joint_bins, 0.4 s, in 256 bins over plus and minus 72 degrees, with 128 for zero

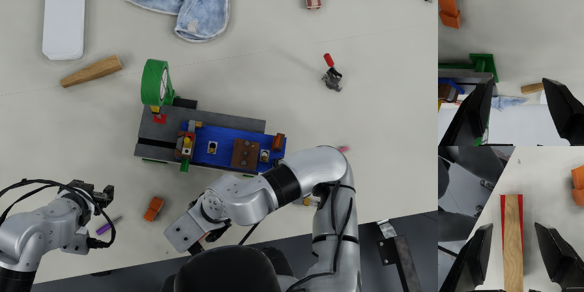R joints -86 -33 68 -35 41 74 41, 156 28 49, -16 31 -94, 89 46 0, 43. L joints -50 93 -20 -18 61 -70 -24, 264 199 112, 45 -19 -87, 37 93 -1, 51. Camera 81 8 926, 25 -5 -97, -21 -98 0

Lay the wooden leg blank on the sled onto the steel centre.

156 101 129 150 117 56 144 120 128 128 128 128 128 128 128 162
